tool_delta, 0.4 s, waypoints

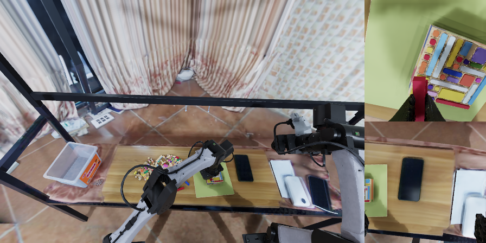R 400 517 345, -3 87 49, 100 0 5, 94. L 139 772 337, 5 100 5, 91 -7 41, 11. Camera 843, 1 74 67, 100 -1 0

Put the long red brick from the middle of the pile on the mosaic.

R500500500 L499507501498499500495
